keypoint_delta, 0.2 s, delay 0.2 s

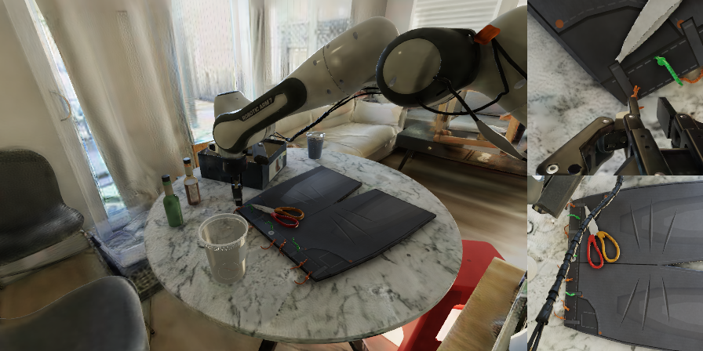R -97 456 720, 2 100 0, 8 0 -100, 24. Camera 515, -1 45 89, 100 3 0

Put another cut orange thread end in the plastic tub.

R497522506495500506497501497
